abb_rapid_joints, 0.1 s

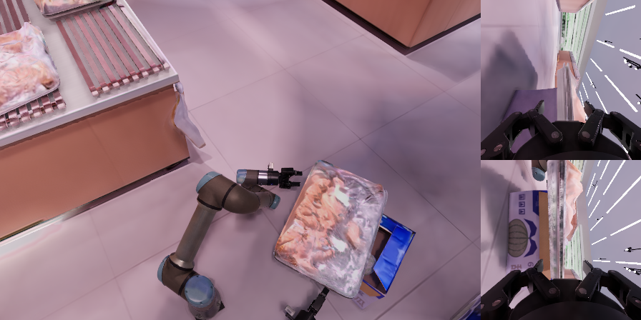R joints 120 -67 143 -253 -101 92, 413 30 257, 94 33 -6, 5 1 100, 88. L joints 115 -37 91 -233 -149 87, 682 514 207, 83 -56 0, 3 5 100, 87. Camera -21 -76 1600, 30 50 -82, 85 -52 -1
T_ROB_R: MoveAbsJ [120.0,-66.9,143.2,-253.0,-101.1,91.6], vmax, fine, tool0;
T_ROB_R: g_MoveTo 87.6;
T_ROB_L: MoveAbsJ [114.9,-37.5,90.9,-233.4,-149.2,87.5], vmax, fine, tool0;
T_ROB_L: g_MoveTo 87.4;

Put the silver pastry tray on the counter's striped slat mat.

T_ROB_R: MoveAbsJ [125.1,-59.3,139.3,-259.8,-108.1,90.9], vmax, fine, tool0;
T_ROB_L: MoveAbsJ [114.7,-37.7,91.0,-233.6,-149.0,87.4], vmax, fine, tool0;
